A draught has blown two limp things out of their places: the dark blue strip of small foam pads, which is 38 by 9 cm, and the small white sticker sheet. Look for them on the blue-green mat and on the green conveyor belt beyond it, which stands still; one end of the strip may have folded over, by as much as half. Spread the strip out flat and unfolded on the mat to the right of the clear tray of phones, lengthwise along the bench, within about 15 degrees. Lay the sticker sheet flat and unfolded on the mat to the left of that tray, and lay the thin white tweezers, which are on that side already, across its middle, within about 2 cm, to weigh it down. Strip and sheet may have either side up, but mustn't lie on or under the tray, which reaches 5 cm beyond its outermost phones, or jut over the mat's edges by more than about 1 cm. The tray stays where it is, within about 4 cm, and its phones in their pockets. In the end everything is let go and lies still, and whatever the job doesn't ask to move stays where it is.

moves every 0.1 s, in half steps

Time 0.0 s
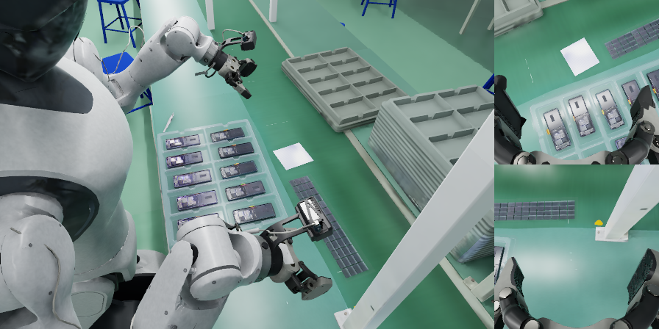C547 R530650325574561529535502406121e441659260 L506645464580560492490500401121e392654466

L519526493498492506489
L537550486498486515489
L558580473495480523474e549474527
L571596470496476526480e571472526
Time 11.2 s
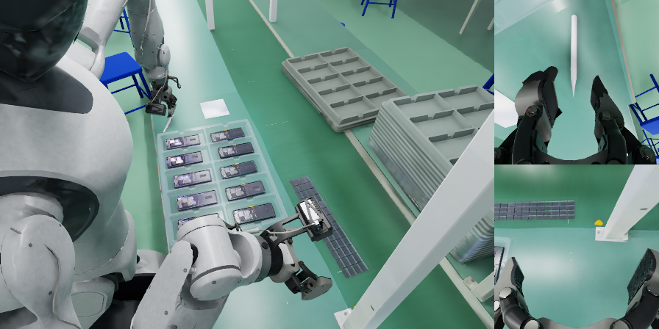C547 R530650325574561529535502406121e441659260 L419704505499600500401499517033e425566476

L508540505500506500500
L505546503500506500500
L503542502
L501530503
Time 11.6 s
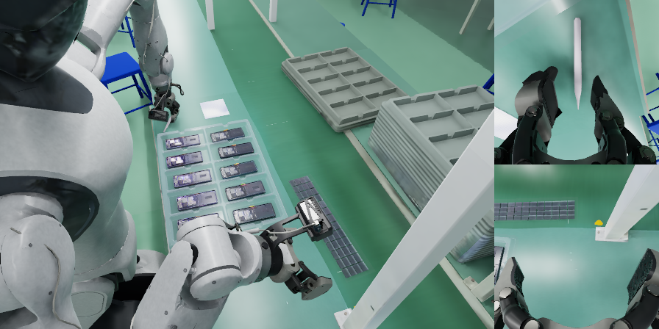C547 R530650325574561529535502406121e441659260 L420711506499600500402499520033e425572479

L500520500
L497510501
L498504499
hold
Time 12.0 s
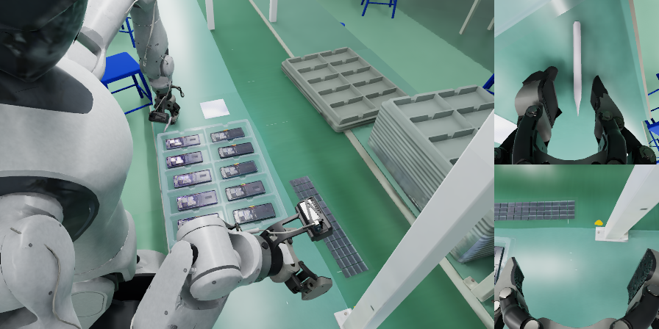C547 R530650325574561529535502406121e441659260 L420713506499600500402499520033e425573480

hold
L500470500500508500500
L500440500500514500500
L501454503502532501500
L501484503502546501500
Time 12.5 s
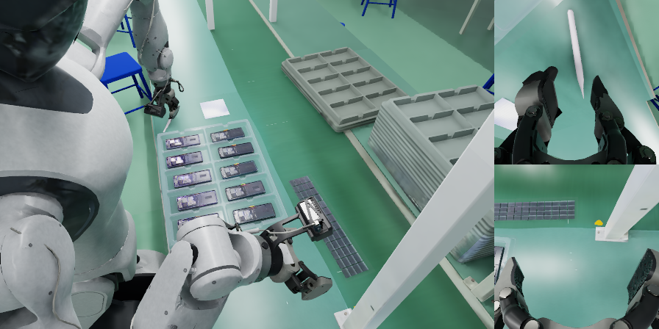C547 R530650325574561529535502406121e441659260 L421706506499600501407499537033e427568476

L496500500500552500500
L494502498500552500500
L494500498501552503500
L496500500501552503500e537514483
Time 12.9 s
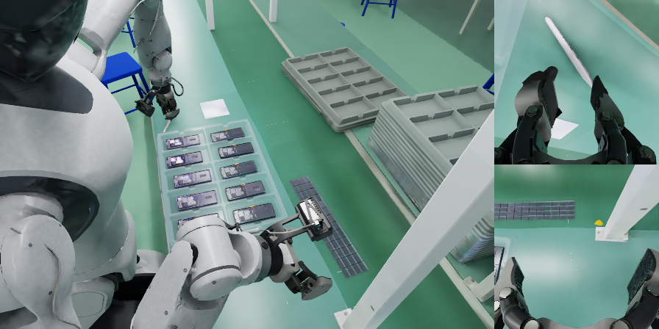C547 R530650325574561529535502406121e441659260 L421706507500600501428499570033e432570474

L496500500499552502500e537516483
L491500499501552503500
L493500503502552501500
L496500500499552502500
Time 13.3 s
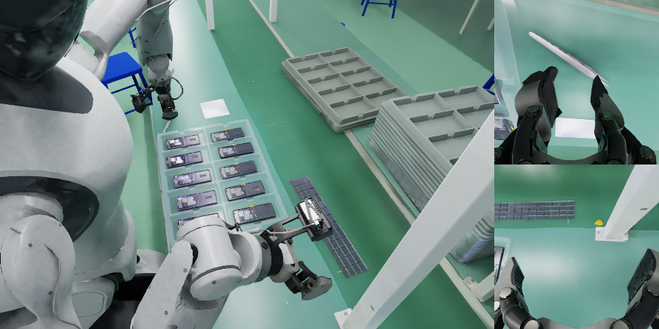C547 R530650325574561529535502406121e441659260 L421706507500600501460499592033e438572472

L496502500499552502500
L499500502500552500500
L496500502500552500500
L496500502502552501500e522514488
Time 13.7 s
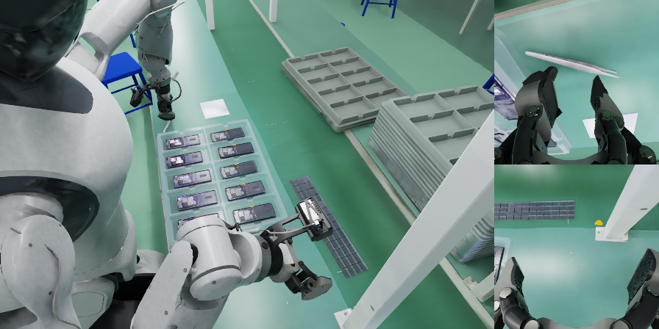C547 R530650325574561529535502406121e441659260 L422706507501600501498499600033e440574470

L497500501502552501500e530518483
L496500500499552502500
L493500500499552502500
L496500502502552501500e542534472
